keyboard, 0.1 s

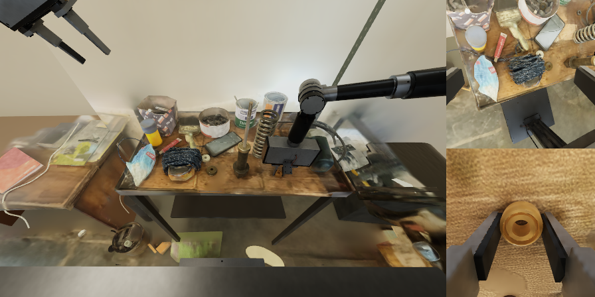R 210 482 314, 1 100 0, -100 1 10, 26. L -292 106 379, 35 89 29, 93 -29 -24, 82. Base. Head 0 48. Camera 496, 0 74 67, 100 0 0

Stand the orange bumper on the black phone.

R> r5 x8
